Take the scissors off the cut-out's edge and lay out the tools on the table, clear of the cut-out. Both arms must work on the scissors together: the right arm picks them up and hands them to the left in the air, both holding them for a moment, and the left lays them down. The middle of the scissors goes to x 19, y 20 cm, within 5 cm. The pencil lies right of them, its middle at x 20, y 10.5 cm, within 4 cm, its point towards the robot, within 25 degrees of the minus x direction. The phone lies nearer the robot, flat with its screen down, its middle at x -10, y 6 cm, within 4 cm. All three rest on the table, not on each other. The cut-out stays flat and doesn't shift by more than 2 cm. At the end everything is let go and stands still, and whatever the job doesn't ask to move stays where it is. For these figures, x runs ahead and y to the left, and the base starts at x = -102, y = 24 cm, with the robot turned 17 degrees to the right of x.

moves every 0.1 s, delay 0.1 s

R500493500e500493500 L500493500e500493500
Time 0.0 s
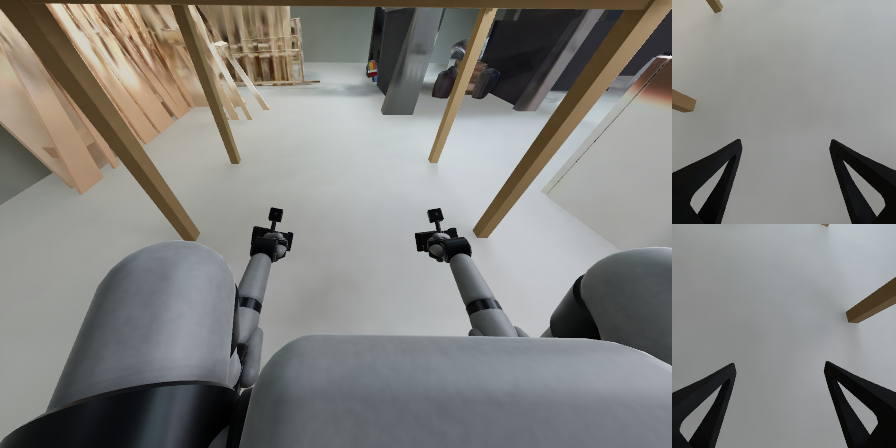C546 R592656382519566573597476497089e575603266 L443657386485565575597525498089e453604268

R499488498e500486499 L502486501e500486501
R499482498e500480499 L502480501e500480501
R500480499e500478500 L501479500e500478500
R500479499e500478500 L501479500e500478500
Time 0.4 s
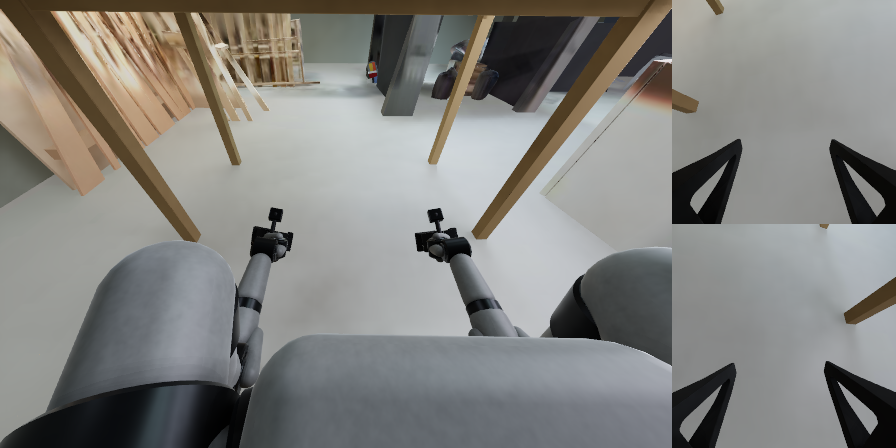C546 R592653382518566573597476499089e577601266 L443653384484565575597525499089e455601266

R499479499e500478499 L502479501e500478501
R499480499e500478499 L501478501e500478501
R500480499e500478500 L501478500e500478500
R500479499e500478499 L502479500e500478500
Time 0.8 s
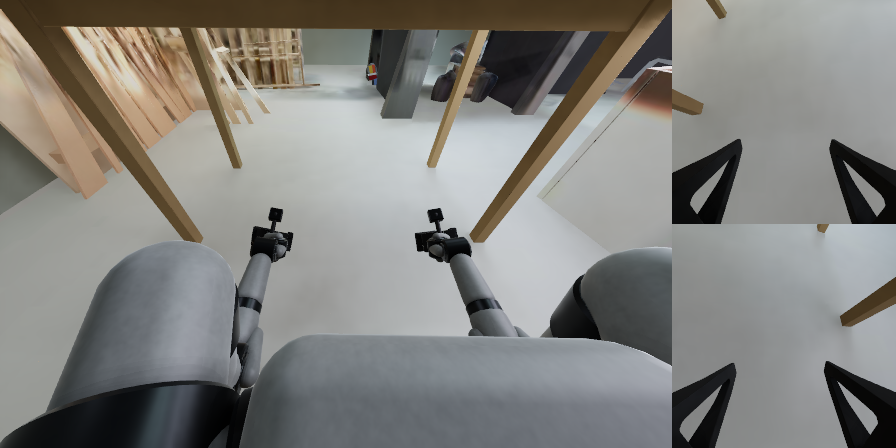C546 R590657382518566573597476497089e573605266 L441658386485565575597525498089e452605268

R499479499e500478499 L501478500e500478500
R499479499e500478499 L501478501e500478501
R500479499e500478499 L501478501e500478501
R500480499e500478499 L502478501e500478501
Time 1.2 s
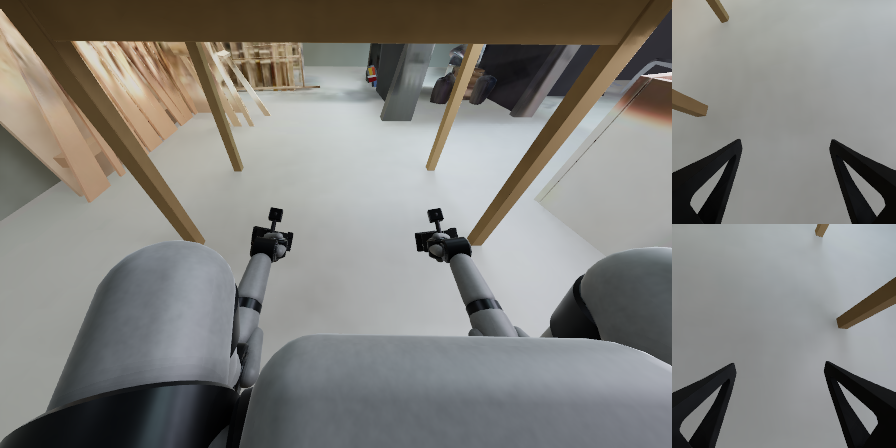C546 R595653382517566573597476499089e581601266 L446653383484565575597525500089e459601265

R499480499e500478499 L501479500e500478500
R499479499e500478499 L501479500e500478500
R500479499e500478499 L502479500e500478500
R500479499e500478499 L501478501e500478501
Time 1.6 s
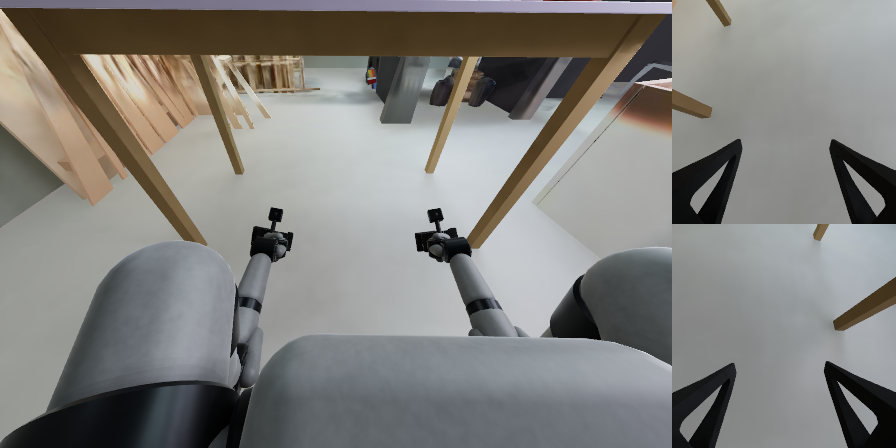C546 R590653380518566573597476499089e575601264 L441654382484565575597525499089e453601264

R499480499e500478499 L501478501e500478501
R499480499e500478499 L502479500e500478500
R500479499e500478499 L502479500e500478500
R500479499e500478499 L502479500e500478500
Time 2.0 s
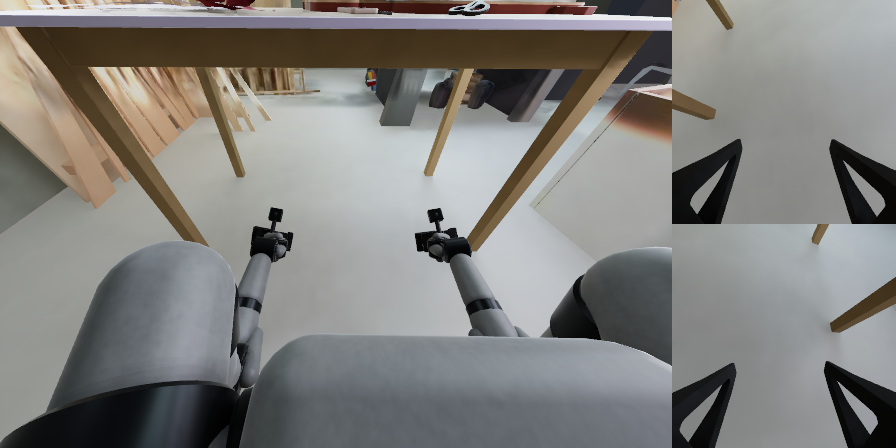C546 R592653383518566573597476498089e576601267 L443653386485565575597525499089e454601268

R499480499e500478499 L501478501e500478501
R499480499e500478499 L501478501e500478501
R499479499e500478499 L501479500e500478500
R500479499e500478499 L502479500e500478500
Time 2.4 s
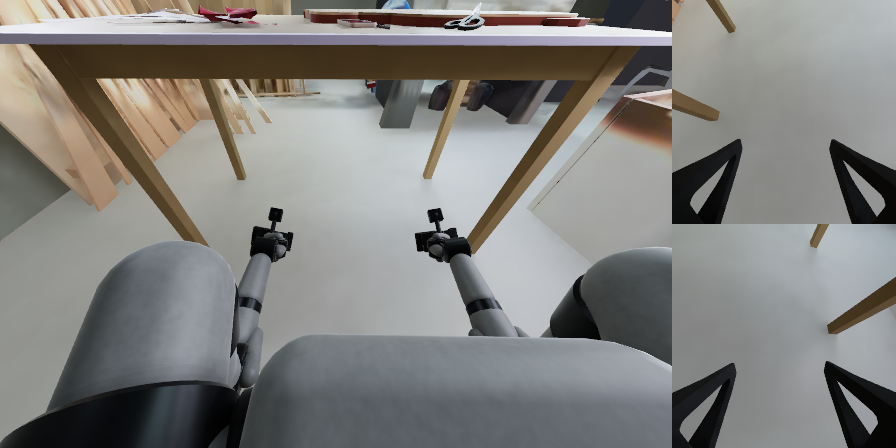C546 R592652386518566573597476498089e576599270 L443652389485565575597525499089e455600271

R500479499e500478499 L502479500e501478500
R499480499e500478499 L502478501e501478501
R499479499e500478499 L501478501e500478501
R500479499e500479499 L501478500e500478500
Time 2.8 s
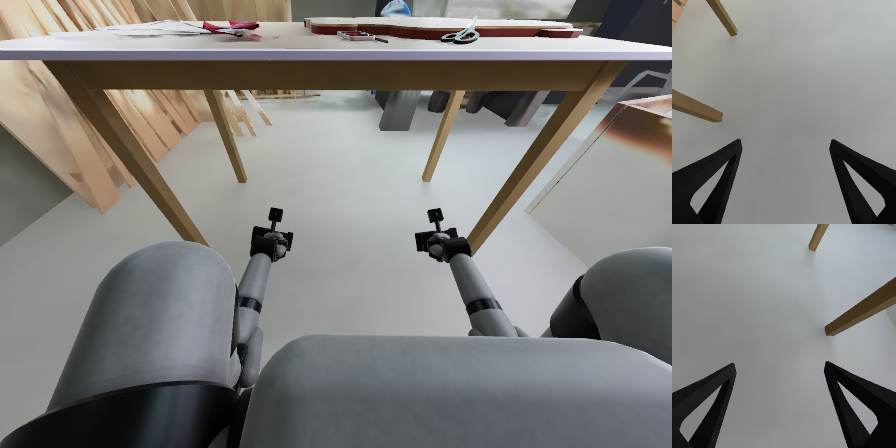C546 R594653378519566573597476497089e578601262 L445653382485565575597525498089e456601264

R500480499e500478499 L501479500e500478500
R499480499e500478499 L501478501e500478501
R499479499e500478499 L501478501e500478501
R499480498e500478499 L501479500e500478500
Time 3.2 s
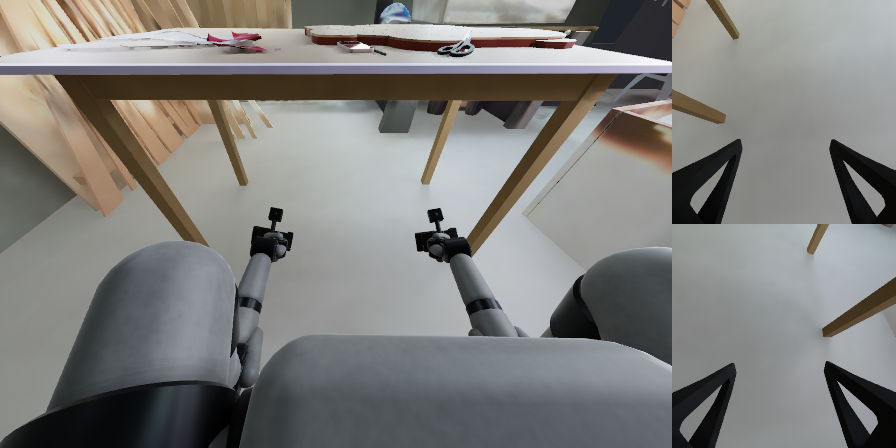C547 R590654378518566573597476498089e574602262 L441654382485565575597525498089e452602264

R499480498e500478499 L501479500e500478500
R500479499e500478499 L501479500e500478500
R500479499e500478500 L501479500e500478500
R500479499e500478500 L501479500e500478500
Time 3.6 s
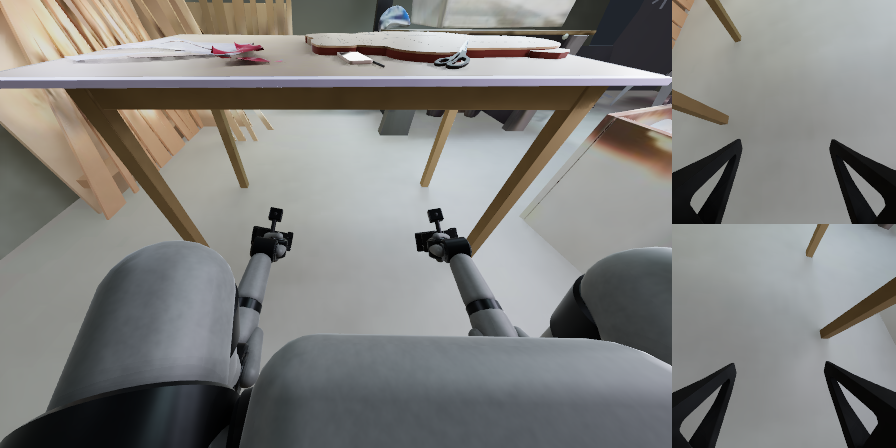C546 R587657381519566573597476497089e570605265 L438657385485565575597525498089e449605267

R500480499e500478500 L501478500e500478500
R499480499e500478500 L501479500e500478500
R499479499e500478499 L500478500e500478500
R499479499e500478499 L501478500e500478500
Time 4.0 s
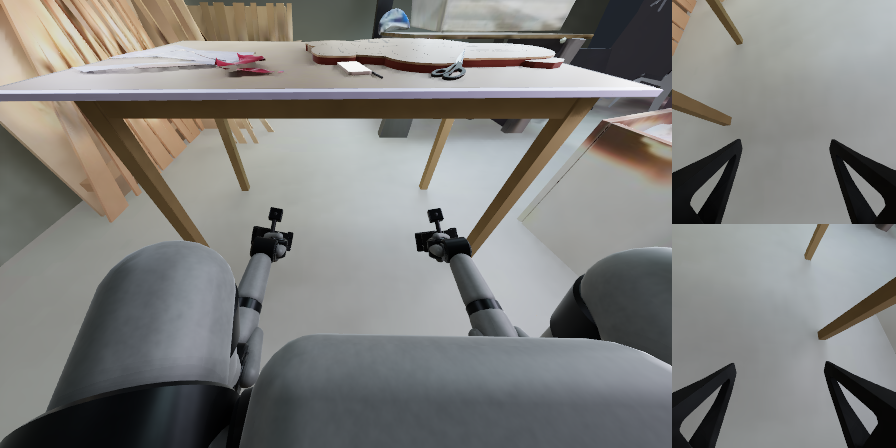C546 R591654381518566573597476498089e575602265 L442655384485565575597525499089e453602266

R500479499e500478499 L500478500e500478500
R500479499e500478499 L501479500e500478500
R499479499e500478499 L501479500e500478501
R499480499e500478500 L501478501e500478501
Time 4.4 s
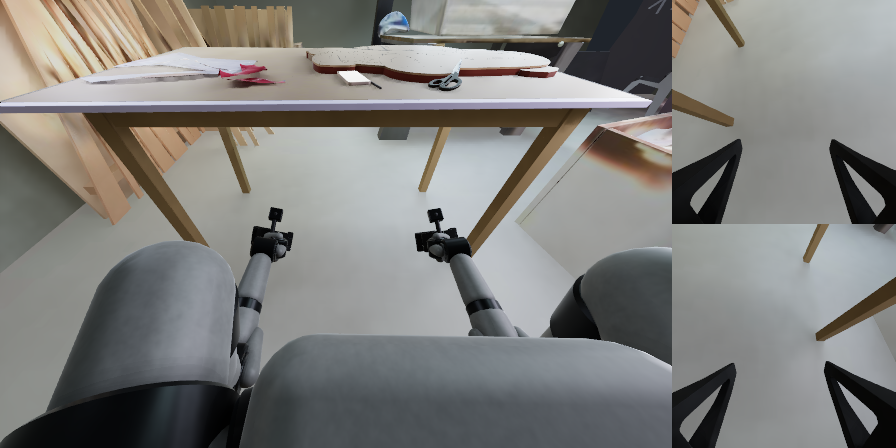C546 R591653380518566573597476498089e575601264 L442654383485565575597525498089e453602265

R500480499e500478500 L500478501e500478500
R500479499e500478499 L500479500e500478500
R499479499e500478499 L500479499e500478500
R499479499e500478499 L500479500e500478500
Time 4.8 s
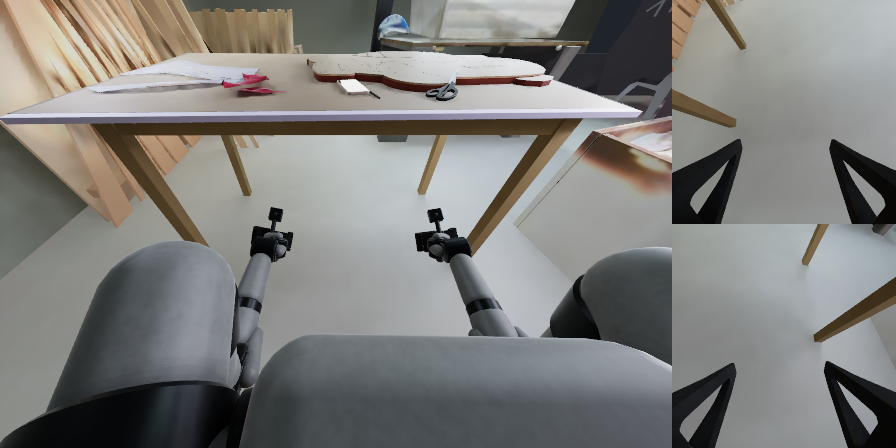C546 R593654382518566573597476498089e577602266 L444654384484565575597525499089e456602266

R500479499e500478499 L500478500e500478500
R500480499e500478499 L500479500e500478500
R499480499e500478500 L500479500e500478500
R499479499e500478499 L500479500e500478500
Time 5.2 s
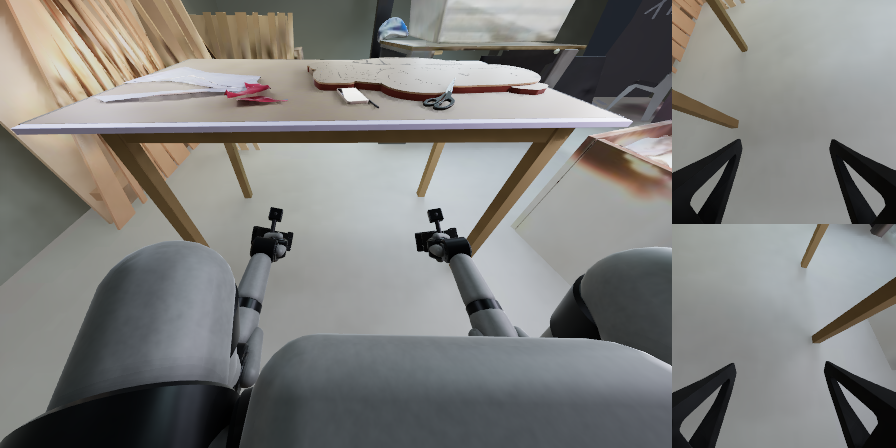C547 R592655380518566573597476498089e576603264 L443655383485565575597525499089e455603265

R500479499e500479499 L500479500e500478500
R500479499e500478499 L500479499e500478500
R499479499e500478500 L500479499e500478500
R499479499e500478500 L500478500e500478500
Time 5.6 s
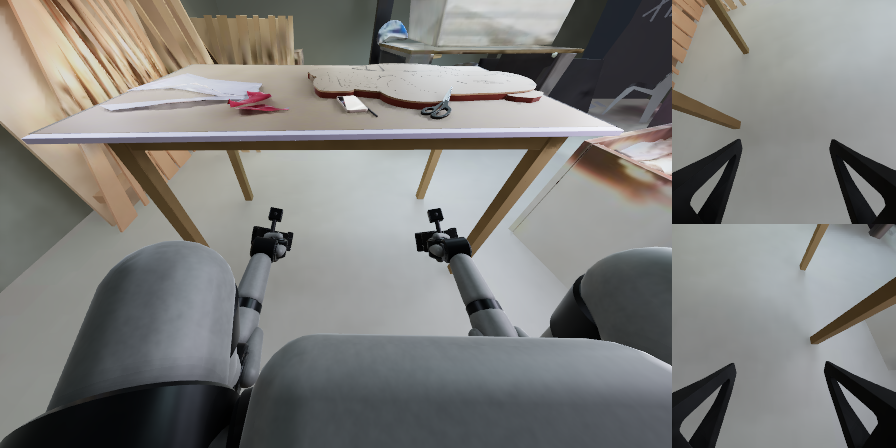C547 R597657380518566573597476498089e581605263 L448657382484565575597525499089e459605264

R500485499e500484500 L500484501e500484501
R500493499e500492500 L500491500e500491500
R500498499e500497500 L501497500e500496500
Re500498500 Le500498500
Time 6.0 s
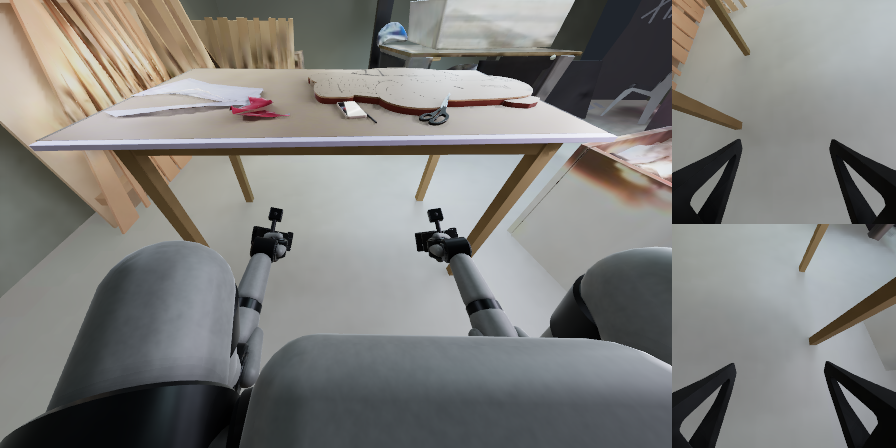C546 R588659381518566573597476498089e572607265 L439659385485565575597525498089e450607267

Re500498500 Le500498500
Re500498500 Le500498500
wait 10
R500492500e500492500 L500492500e500492500
R500485500e500485500 L500485500e500485500
R500480500e500480500 L500480500e500480500
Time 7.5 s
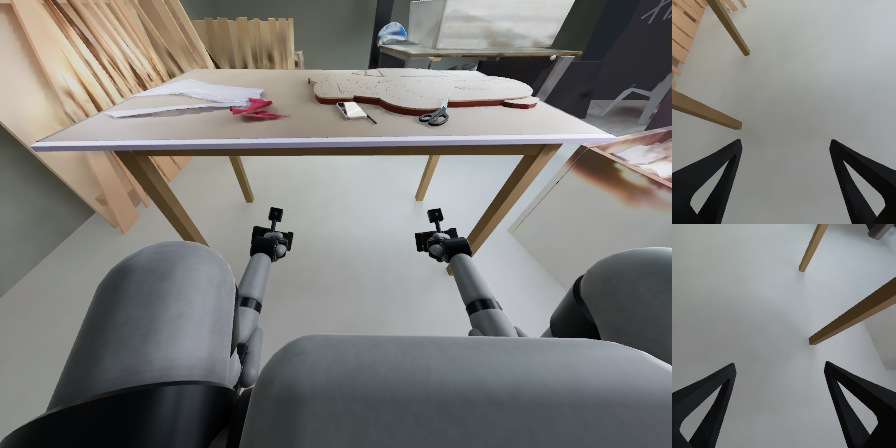C546 R590655383518566573597476499089e575603267 L441655385484565575597524500089e453603267

R500477501e500478500 L499478500e500478500
R500477501e500478500 L500478500e500478500
R500477501e500478500 L500478500e500478500
R500478501e500478500 L500478500e500478500
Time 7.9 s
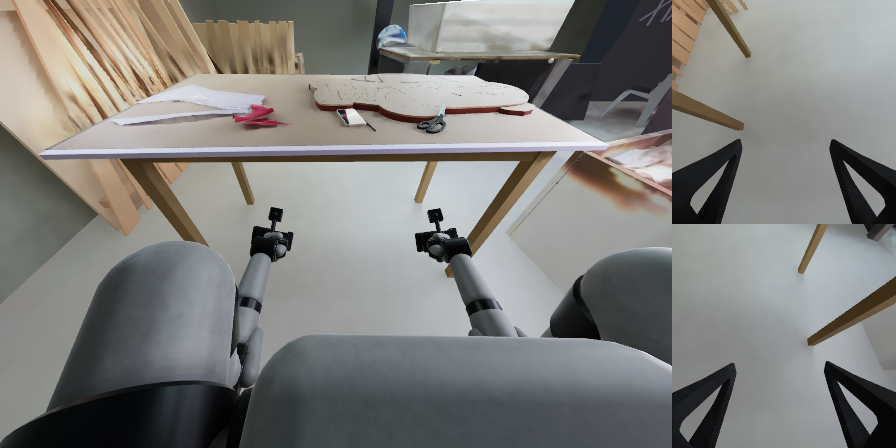C546 R591652385518566573597476498089e575600269 L442652388485565575597524499089e453600270

R500477501e500478500 L500478500e500478500
R500477500e500478500 L500478500e500478500
R500477501e500478500 L499478500e500478500
R500478500e500478500 L499478500e500478500
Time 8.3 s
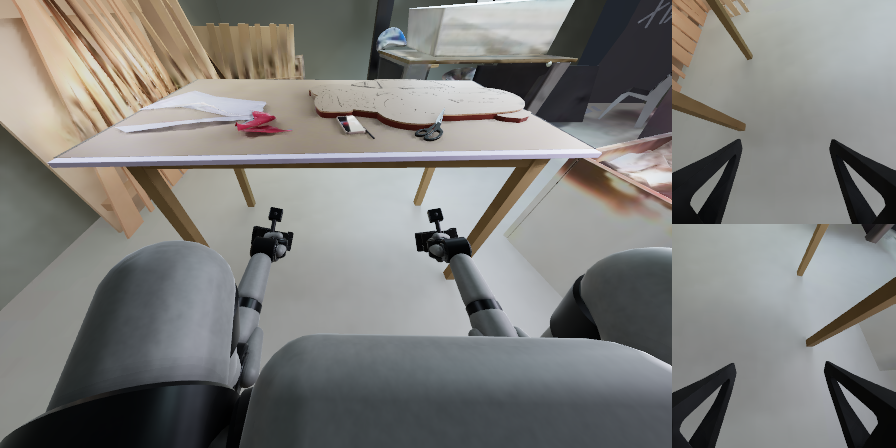C546 R593656376519566573597476497089e576604260 L444656381486565575597524498089e454604262

R500479500e500478500 L500479499e500478500
R500478500e500478500 L500479499e500478500
R500478500e500478500 L500479499e500478500
R500479500e500478500 L500479499e500478500
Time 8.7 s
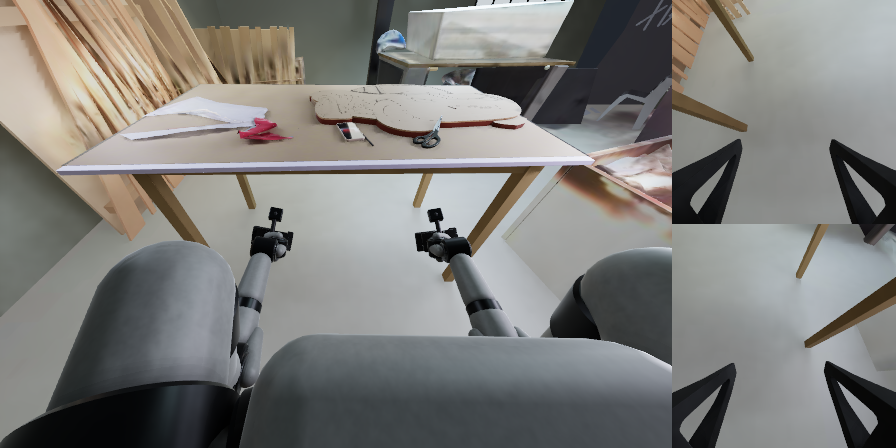C547 R588653377519566573597476497089e570601261 L439653382486564575597524498089e449601264

R500479500e500478500 L500479499e500478500
R500479500e500478500 L499479499e500478500
R500478500e500478500 L500479499e500478500
R500478500e500478500 L500479499e500478500
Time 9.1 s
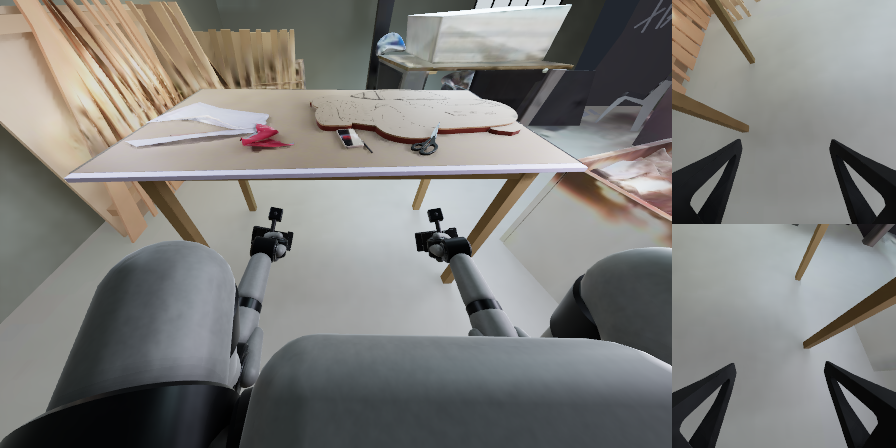C546 R595654383518566573597476498089e579602267 L446655386485564575597524499089e457603268

R500478500e500478500 L499479499e500478500
R500479500e500478500 L499479499e500478500
R500483500e500482500 L500483499e500482500
R500489500e500489500 L500490499e500489500
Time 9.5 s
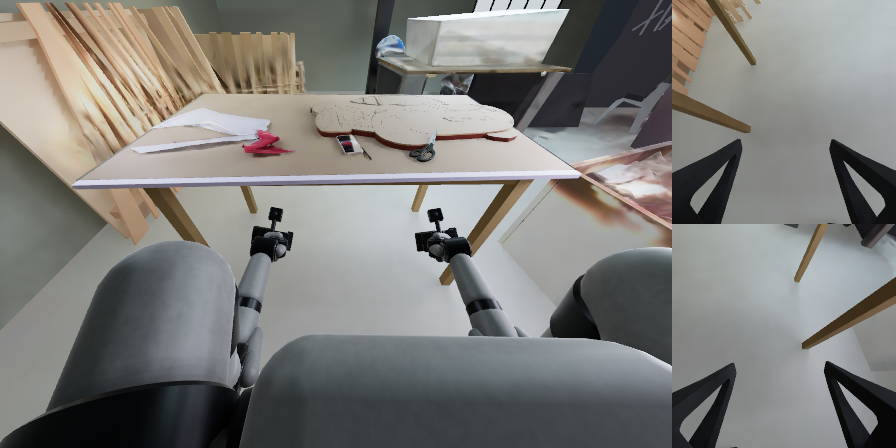C546 R594657381518566573597476498089e579605264 L446657383485565575597524499089e457605265

R501495500e500494500 L500496499e500494500
Re500496501 Le501496500
Re499496501 Le502496500
Re499496501 Le502496500
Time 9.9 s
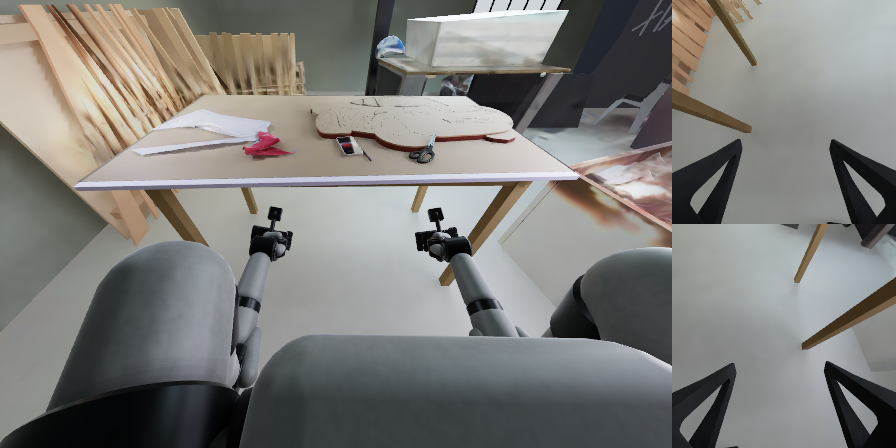C546 R592651379517566573597476499089e578599262 L442651381484564575597524500089e454600262

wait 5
R497496498500497501500 L502497499500502499500
R495492496499495501500 L504495498499504499500
R490486489498488503500 L507488494498509498500
R485482484497482504500 L510486489497513497500
R485477479496478504500 L510481486497516497500
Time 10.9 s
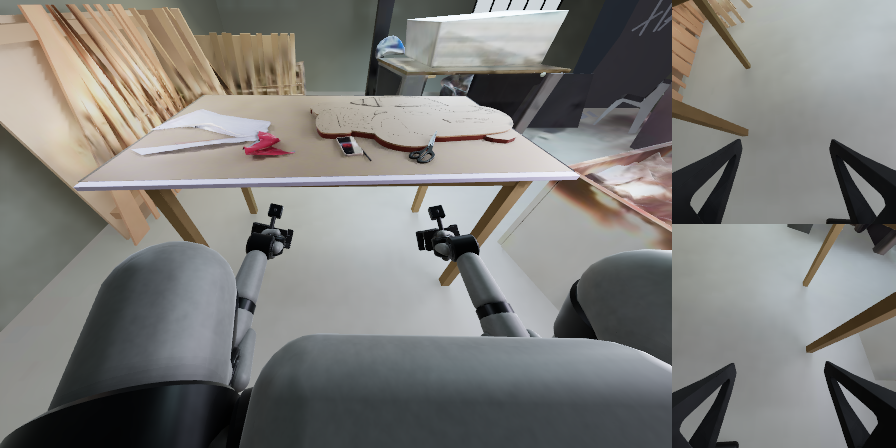C546 R588645376504567574597479514089e585598258 L446645380494565575597522489089e450598260

R484475476495476505500 L510480484496517497500
R483472475495475505500 L511479484496518497500
R487472475495475504500 L510478484497518497500
R486472476495475504500 L510478484497518497500
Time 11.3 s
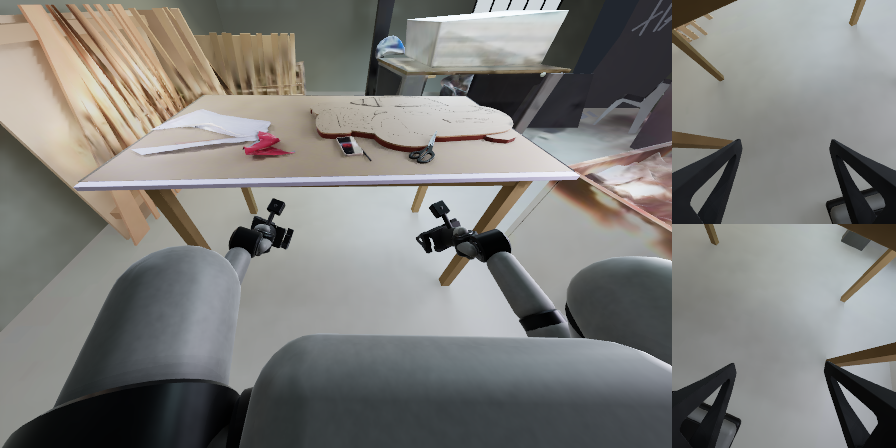C546 R580634367473571565587488548089e599590251 L453637374517569571592515463089e438594255

R484471477496475505500 L507477484496517498500
R484470478496475503500 L507476485496517498500
R485470478496475502500 L508475486497517497500
R487469481496475498500 L508474487498517497500
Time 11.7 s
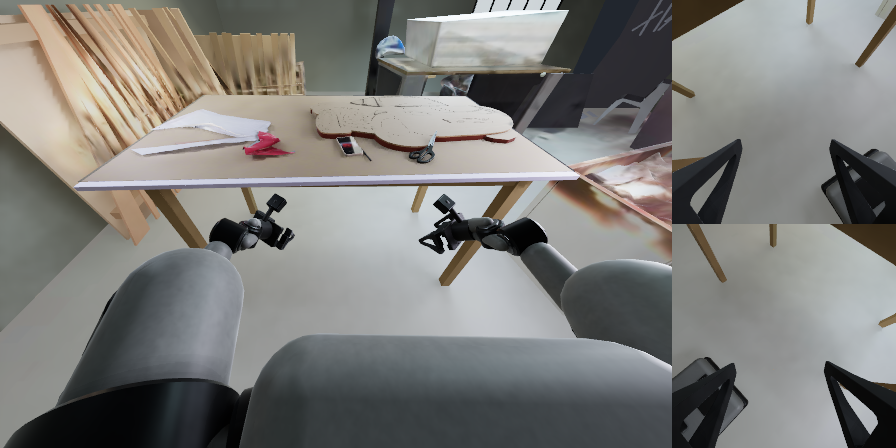C546 R573624359451572550568496573089e610581249 L457629368534571561582509443089e429587253

R490468484497476495500 L510473488498518498500
R492465488498476491500 L509474487498518499500
R493466488499476489500 L507473488498518500500
R494467489499476487500 L505470491499517502471
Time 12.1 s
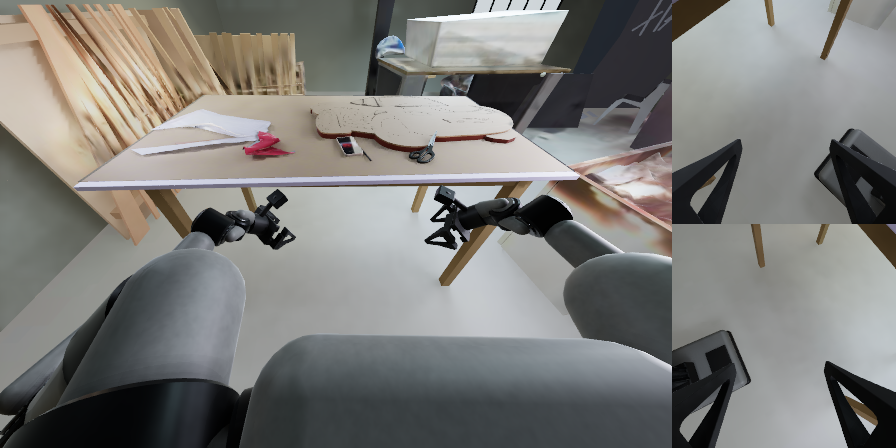C546 R569611352444579525536496593089e618565253 L463620360552573545563503422089e421578252

R496467490499477486500 L505470491499517503471
R496465491500477486500 L504470492500517505483
R496464491500476487500 L502471492500517507500
R496466491500477487500 L501471492501517509500
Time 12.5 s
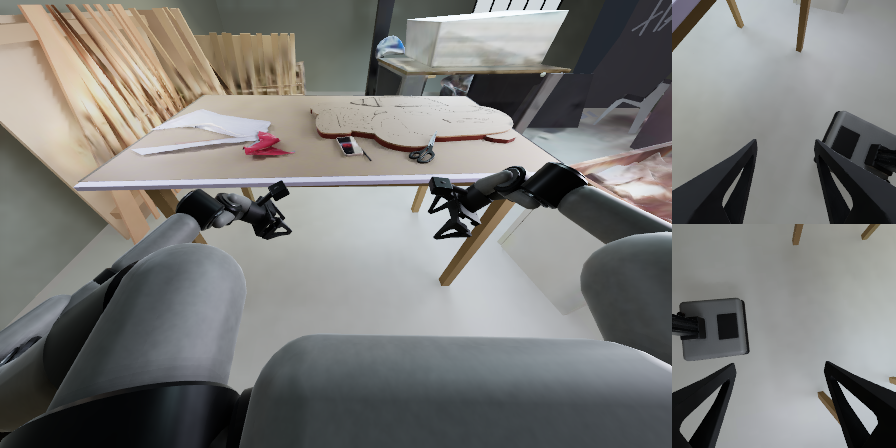C546 R566599347454589506503495600089e621552259 L465610356557576530543503410058e415567255

R497467492500477487500 L500472492501517510500
R498470493501477487460e498467512 L501474491500517510500
R498474494503477488460e498468511 L502474491500517510500
R504480497505477488472 L501473491500517510500
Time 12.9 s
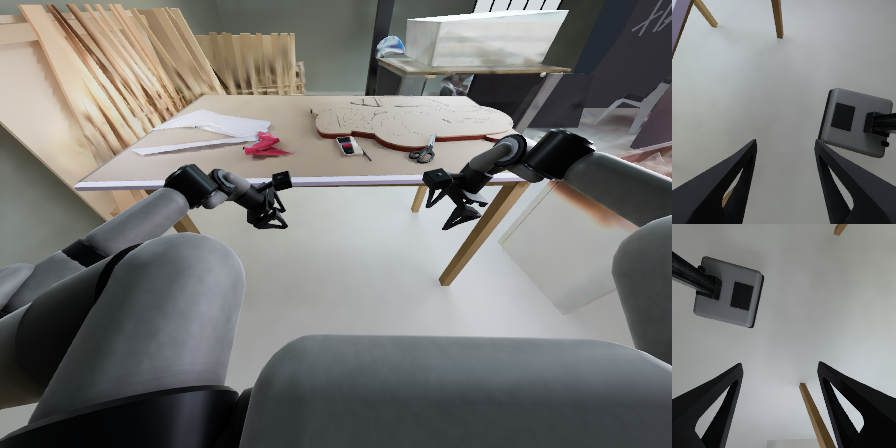C546 R563590343468594494472497596065e621543263 L466601352553583519523507403058e412558258

R508485500507478488493 L501473491500517510500
R507495498507478489500e499482501 L501473491501517510500
R506500497507477490500e499480500 L502472491501517509500
R510498501508477490500 L501473491500517510500
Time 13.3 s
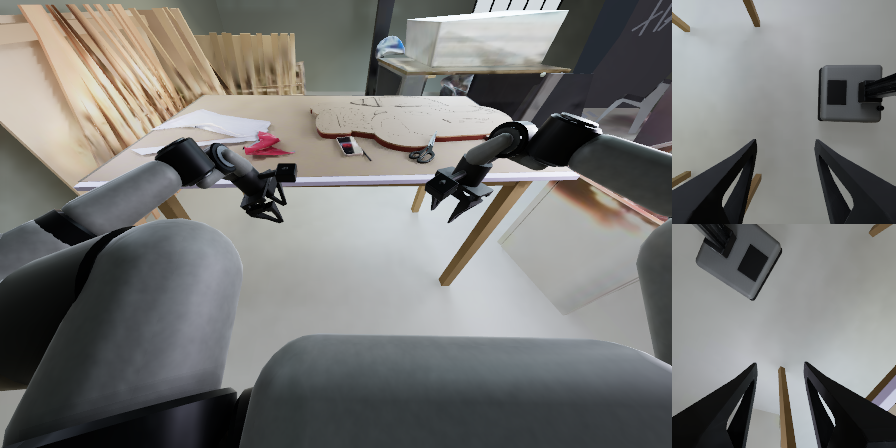C546 R564587340487599493438497579046e620536265 L467590347544590506496508400058e411546261

R512494505510478490500 L501474491500517510500e500469507
R509499501508478491500e500486498 L501472492500517509500e501467507
R509500500508478491500e499483497 L498470493501516510500
R509498501508479491500 L497472496502515510500
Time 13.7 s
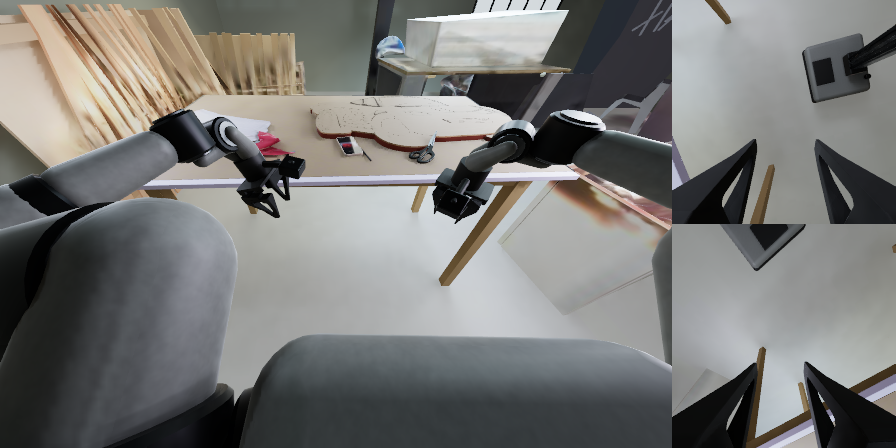C546 R567587340499600503416498554046e620532264 L468581343531595496471505404058e411537263

R509497502509480492500 L500477493500514508500
R506499501507484493500 L501482494499512506500e503478504
R505498500505487494500 L501484496500510505500e503475503
R503499500503491497500e498489499 L498486500502506504500
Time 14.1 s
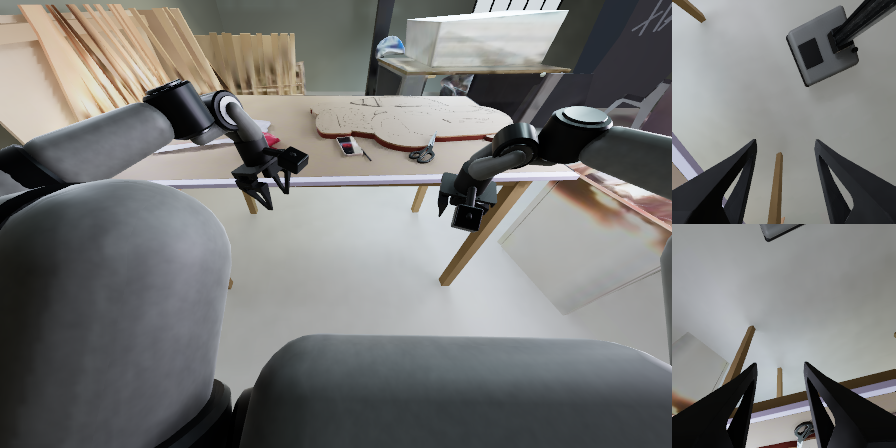C546 R570586340507599513406502535046e620529263 L469576339522597489456500410058e412532265

R503499501502495498500e498488499 L497487503503503503500
R504497502501498498500 L497495501
R504494505 L498498500e501491499
R502497503 L498498501e501491499
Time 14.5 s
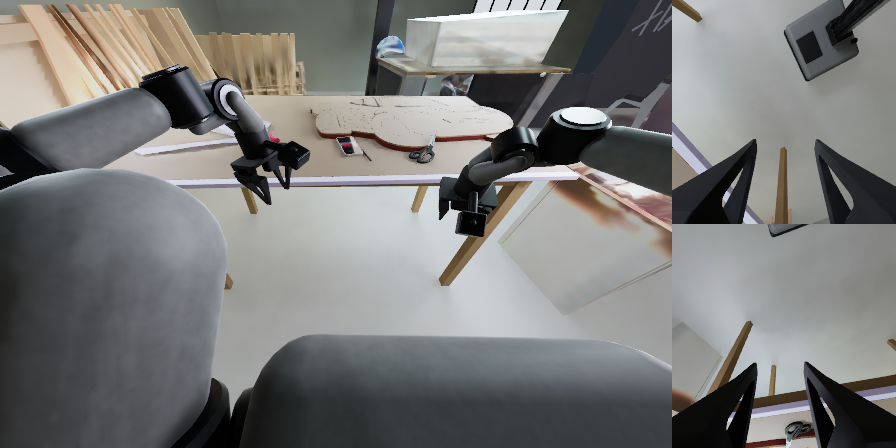C546 R570587339508599515404503529046e620527263 L469573339518598490452500412058e412528265

R501498502 L497496502
R501498502 L498496503
R501498501 L498497503
L499497502
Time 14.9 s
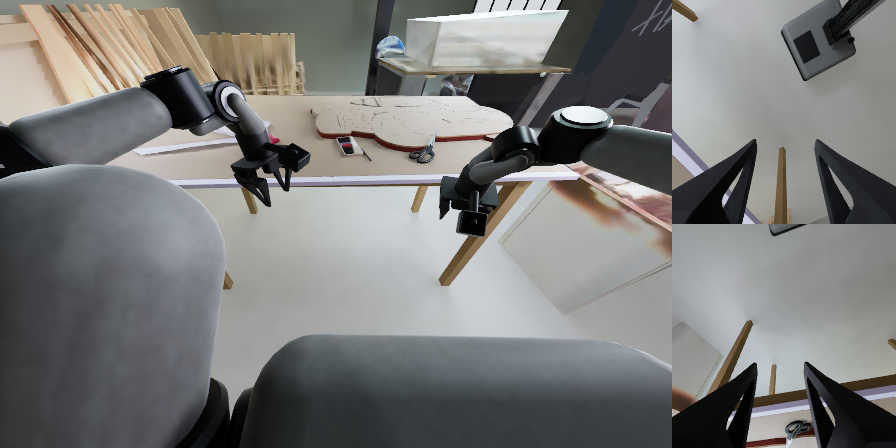C546 R570587340508599515404503529046e620527263 L468573339518598490452500412058e413527265

L499498502
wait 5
B505500498
B510500497
B515500497
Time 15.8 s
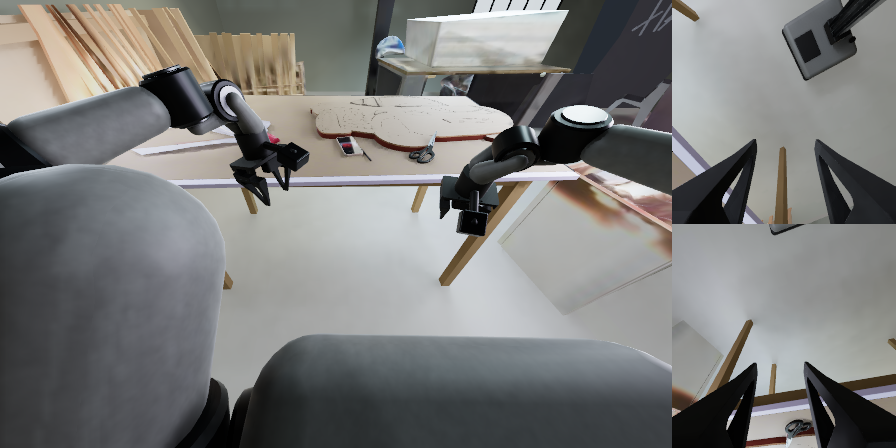C546 R570587340508598515404503529046e620527263 L468573340518598490452500412058e413527266

B518501497
B519501497
B519501497
B519501496
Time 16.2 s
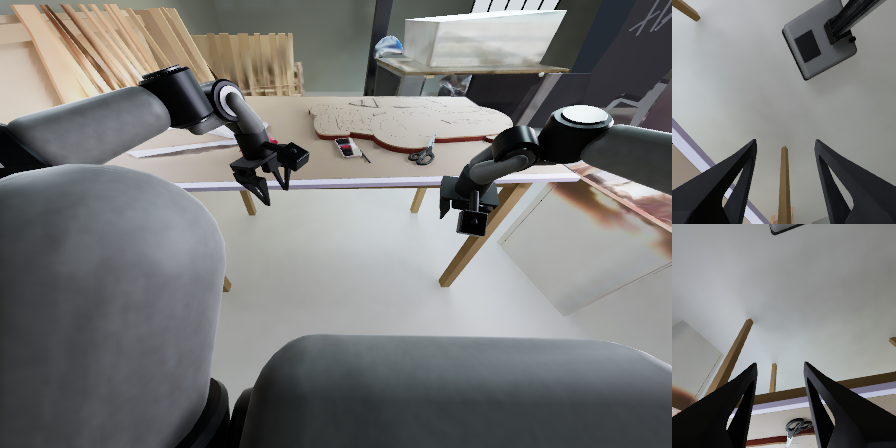C546 R571591343508598515405503530046e620530265 L469577343518598490451500413058e413531270

B519501496
B519501497
B519501497
B519501497
